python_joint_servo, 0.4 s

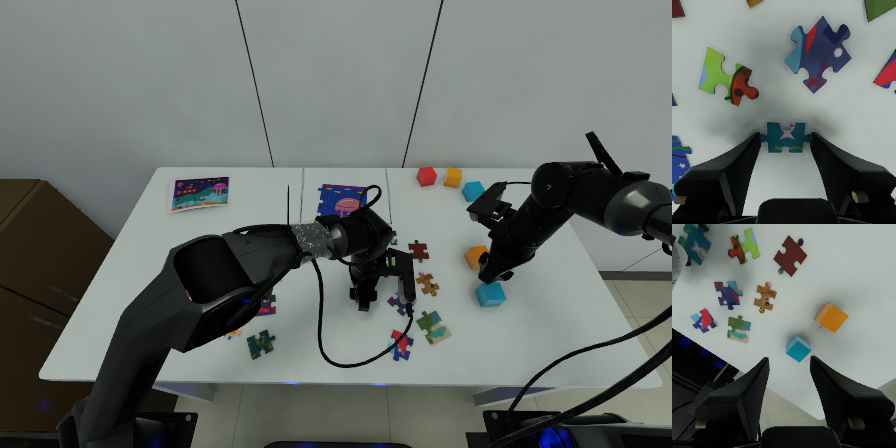R joints 2 87 -56 1 62 -40, 267 -296 127, -2 0 -100, 67 -74 -1, 52. L joints -51 135 -102 2 62 41, 284 -54 12, 0 2 -100, -100 9 0, 64. Camera 9 0 617, 60 1 -80, 0 -100 -1
right.servo_j([0.040, 1.523, -0.978, 0.014, 1.076, -0.694])
right.gripper.move(0.052)
left.servo_j([-0.892, 2.349, -1.777, 0.038, 1.077, 0.718])
left.gripper.move(0.064)

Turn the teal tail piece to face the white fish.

right.gripper.move(0.051)
left.servo_j([-0.891, 2.349, -1.785, 0.026, 1.070, 0.724])
left.gripper.move(0.060)
